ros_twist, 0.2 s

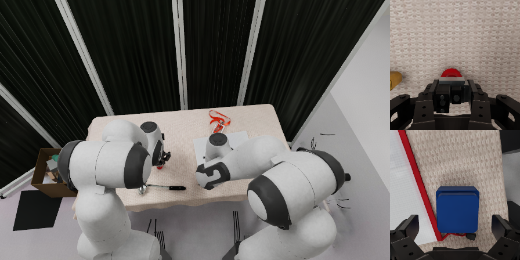R 361 -75 78, 0 0 -100, -100 9 0, 85. L 438 201 47, 0 0 -100, 11 -99 1, 32. Camera -105 11 1156, 56 0 -83, 0 -100 0

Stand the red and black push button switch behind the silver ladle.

right_twist: {linear: {x: -0.006, y: -0.004, z: -0.093}, angular: {x: 0.00, y: 0.00, z: 0.00}}
right_gripper: {position: 0.085}
left_twist: {linear: {x: 0.000, y: 0.000, z: 0.002}, angular: {x: 0.03, y: 0.01, z: 0.00}}
left_gripper: {position: 0.062}
